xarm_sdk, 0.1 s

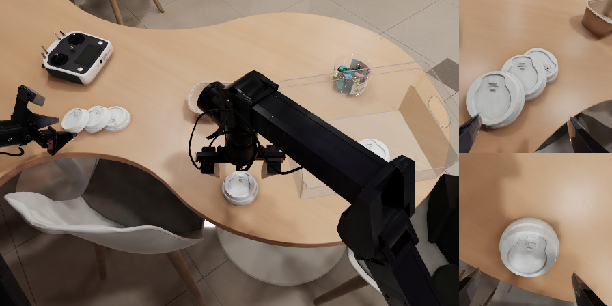R 373 11 72, 4 3 -100, 0 -100 -3, 87. L 520 443 62, 57 -59 -57, -63 -76 16, 87. Camera 2 2 699, 56 4 -83, 1 -100 -5
right.set_servo_cartesian([372.7, 10.8, 71.8, -178.3, -2.1, -0.2])
right.set_gripper_position(844)
left.set_servo_cartesian([519.7, 443.3, 62.0, 164.5, -54.0, -27.2])
left.set_gripper_position(845)

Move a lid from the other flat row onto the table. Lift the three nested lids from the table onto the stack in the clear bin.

right.set_gripper_position(850)
left.set_servo_cartesian([527.0, 455.1, 63.3, 161.5, -55.4, -25.3])
left.set_gripper_position(850)
